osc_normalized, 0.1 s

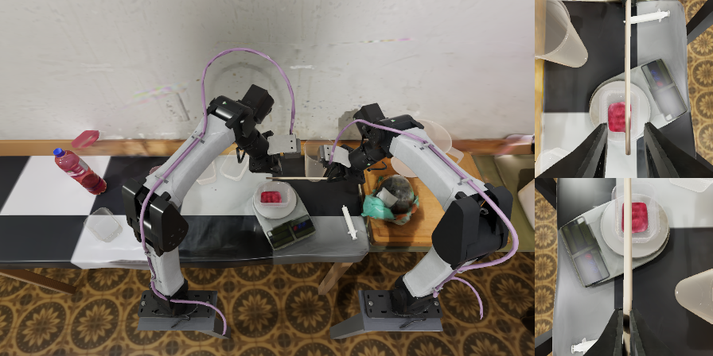R 303 -121 199, -1 56 -83, 100 -2 -3, 4. L 308 28 250, 1 -50 -87, -100 0 0, 27. Camera -120 44 883, 53 2 -85, 0 -100 -2

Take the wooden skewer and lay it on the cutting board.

[-0.079, -0.125, -0.015, 0.001, 0.003, -0.043, 1.00, 0.006, -0.009, -0.004, -0.002, -0.001, 0.023, 0.39]
